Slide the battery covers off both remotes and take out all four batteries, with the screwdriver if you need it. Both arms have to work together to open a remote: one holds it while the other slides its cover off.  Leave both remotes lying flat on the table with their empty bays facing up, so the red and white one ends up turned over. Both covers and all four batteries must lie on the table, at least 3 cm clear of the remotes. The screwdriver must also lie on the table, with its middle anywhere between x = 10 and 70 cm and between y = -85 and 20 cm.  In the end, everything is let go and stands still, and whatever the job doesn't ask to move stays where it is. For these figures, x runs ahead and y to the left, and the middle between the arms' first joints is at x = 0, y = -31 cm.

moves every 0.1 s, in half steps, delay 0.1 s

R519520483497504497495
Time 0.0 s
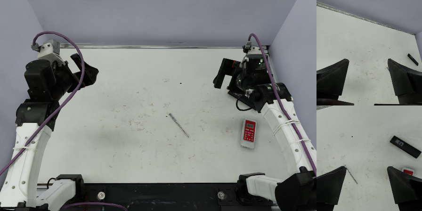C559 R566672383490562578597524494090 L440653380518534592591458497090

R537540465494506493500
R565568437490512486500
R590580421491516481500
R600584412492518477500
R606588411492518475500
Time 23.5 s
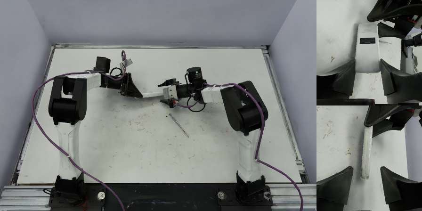C559 R503719402406534509485437577057 L484719400595531504527423442054

R491504496500500498493
R490506492500500498493
R491508490497498497493
R491508490498498499493
R491508490497498497493
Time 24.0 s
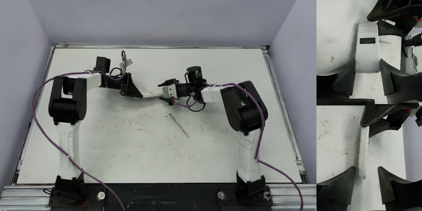C559 R503719403406533511486436576046 L484719400595531504527423442054

R491508490497498497493
R491508490497498497493
R491508490498498499493
R491506490498498499493
R492506492500498498493
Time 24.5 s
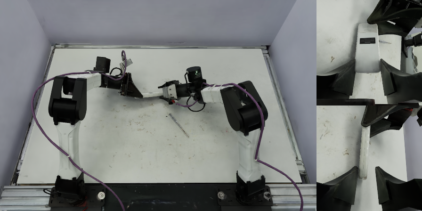C559 R503719402406534510486437577035 L484719400595531504527423442054

R492504494500498498493
R490502494501498498493
R490500494502498500493
R491500496504498499493
R491498498504498499493
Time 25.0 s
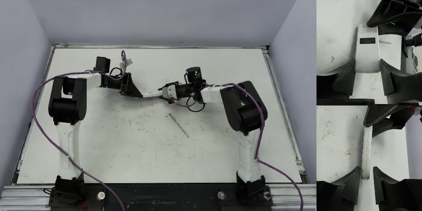C559 R503720401407534510486439578024 L484719400595531504527424442054

R491498498504498499493
R491496498504498501493
R492494500506498501493
R492494502506498501493
R492494500506498501495
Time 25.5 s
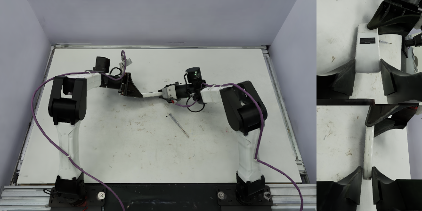C559 R502720401407535509485440578018 L484719400595531504527424442054

R492494500506498501495
R492494500506498501506
R503504503503506495500 L489502498494496501490
R514516505500512492500 L477504497491494504490
R521522511500514490500 L466506496489492505490
R531526517499518488500 L459508493487490505490
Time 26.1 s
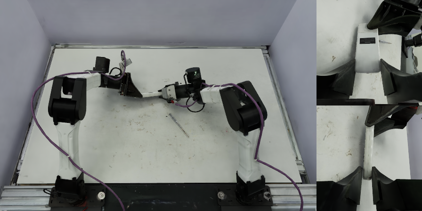C559 R502721401407535510485440578018 L483719400595531504528423442054

R538528520499520488500 L453508495487490505490
R548532528499522486500 L445508495487488505490
R548534528499522486500 L439508494487488507490
R550534529501522485500 L435506495487488507490
R553534531501522485500 L433506495490486509490
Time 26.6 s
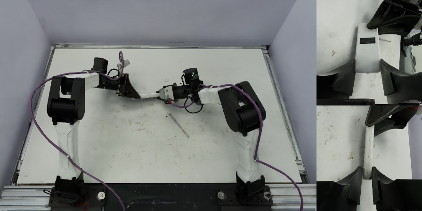C559 R499721399407536508485441579018 L481720398595531503527422444054

R555534534501524485500 L431504496490486509490
R560534535501524485500 L432502500492486510490
R560536537499526486500 L432502498492486510490
R560534535499524486500 L432500500492486510490
R557532534499522488500 L430498500493486512490
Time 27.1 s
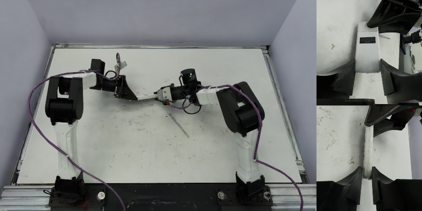C559 R497720398407535507484440578018 L478720397595530502526422443054

R555532532499522488500 L433496502495488512490
R553530531499520488500 L434494501495488512490
R551528531502520489500 L435492503496488511490
R550528529500520490500 L437492505496490511490
R548526528500518490500 L437490505498490509490
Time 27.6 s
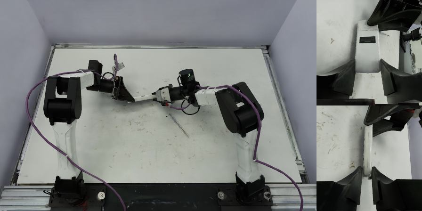C559 R495720397406534506483440578018 L475720395595530501525422442054

R545526526500518490500 L438488507498490509490
R543528518498514490500 L443488503499492506490
R533524511496510493500 L455486502503496505490
R517518494495502495506 L465484500507502504490
R501516479495496497500 L469482499511504504490
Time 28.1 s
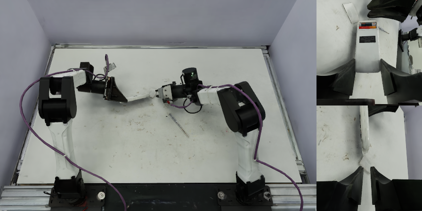C559 R499720402407535513487438577013 L467718394595530503527421445054

R501516479495496497500 L474486502509502502490
R504516481495496497506 L476496502
R504516481495496497500 L484500502
R504516481495498497500 L489500505
R504516481493498498506 L492500508
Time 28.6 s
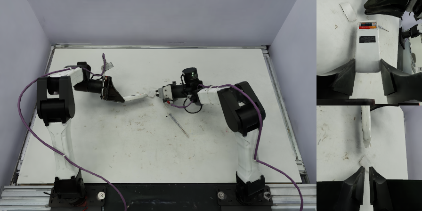C559 R499720402407535513487438577008 L465717393595530503526423442054

R504516481493498498500 L492500508
R504516481493498498500 L492500508
R504516481493498498506 L492500508
R504516481493498498500 L492500508
R504516483493498498500 L492500508
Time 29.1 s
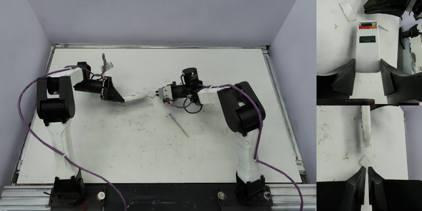C559 R500720401407536512487438577002 L465717393595530503526423442054

R503512485496498499506 L492500508
R500506490 L492500508
R500502492 L492500508
R499500494 L492502508
R499498496 L493502506
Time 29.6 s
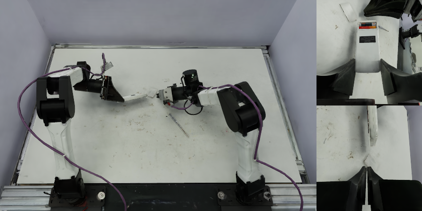C559 R500722400408537512486440578000 L464716393595530503526423442054

R499498496 L497504503
R497498497 L498506500
R497498497 L500508500
R499498496 L500508500
R499498496 L500508500
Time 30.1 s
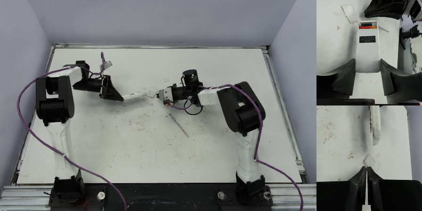C559 R500722400408537512486440579000 L464716394595530504527424441054

R497498497 L500508500
R497498497 L500508500
R497498497 L500506500
R497498497 L500504500
R499498496
R497498497
R499498496 L492504492515502505490
R499498496 L484504483530504505490
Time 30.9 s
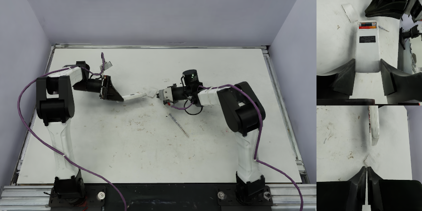C559 R500722400408537512486440579000 L464716394595530504527423441054

R499498496 L472506468551506506490
R497498497 L463500457570508510490
R499498496 L461486456587510512490
R499498496 L462480462600512513490
R497498497 L466486463603512517490
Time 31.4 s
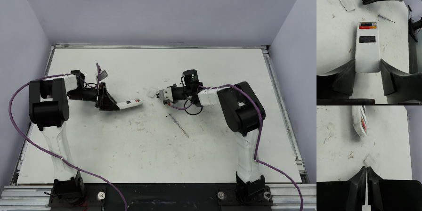C559 R500722400408537512486440579000 L458719385595531509526444421054

R499498496 L467496458601512519490
R499498496 L472506461591512519490
R497498497 L477508471582512517490
R499498496 L483516490561508514490
R499498496 L491524496542506511490
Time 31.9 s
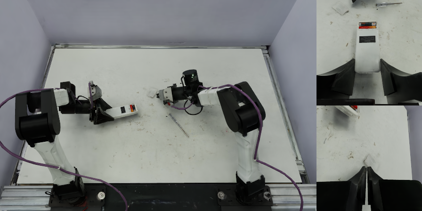C559 R500722400408537512486440579000 L454720376593532519524487404054

R499498496 L494528501524504507490
R499498496 L496530501515502505490
R499498496 L497538497509500504490
R497498497 L500544492
R499498496 L500540490
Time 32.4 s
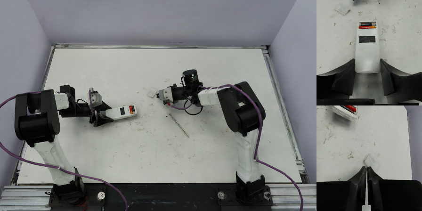C559 R500722400408537512486440579000 L453724377593532521522498403054

R497498497 L500532492
R499498496 L500522492
R499498496 L499516488
R499498496 L501514485
R499498496 L501514485
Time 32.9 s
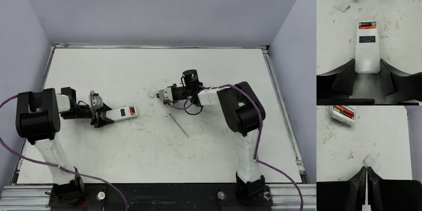C559 R500722400408537512486440579000 L453727378592532521522501403054

R499498496 L501514485
R497498497 L500514484
R497496497 L500514484
R498496499 L500514484
R498496499 L500514484
R498496499 L500514484
R498498499 L502514483
R498496499 L501512485
R498498499 L501506494
hold
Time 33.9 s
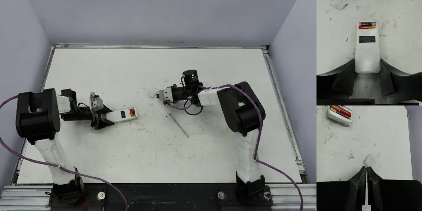C559 R500722400408537511486440579000 L453728376592532521522500403054

L500504498
L500504498
L499504496
L499504496
L499502496
L499502496
L499504496
L499502496
L499502496
L499504496
L499504496
R500498500500500500540 L499502496
R500498500500500500540 L499502496
R500498500500500500540 L499504496
R500498500500500500540 L499504496
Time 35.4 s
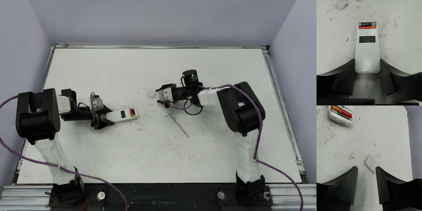C559 R500722400408536511486440579040 L453728376592532521522500403054

R500498500500500500536 L499502496
R500498500500500500523 L499502496
L499504496
L499502496
L499504496
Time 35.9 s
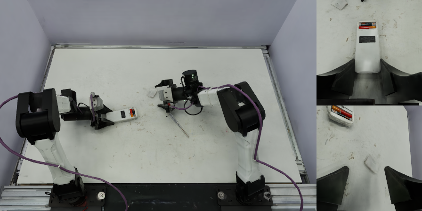C559 R500722399407536511486440579078 L453728376592532521522500403054

L499502496
R512470497 L499504496
R525440494500502498500 L499504496
R553404498497506495500 L499504496
R575374505499512494500 L499502496
R617396532487526491500 L499504496
R645430558478540485500 L499504496
